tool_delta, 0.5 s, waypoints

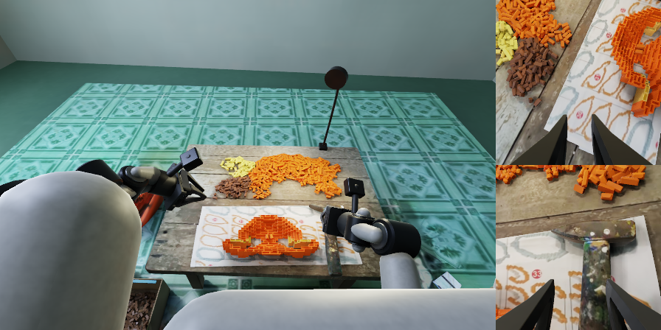R 220 585 366, -14 75 65, 97 24 -7, 43. L -129 504 391, 66 71 26, 37 0 -93, 20. Base. Camera 641, -1 71 70, 100 1 0

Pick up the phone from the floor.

R518501482510508498501 L500500500500499501501 B500500500
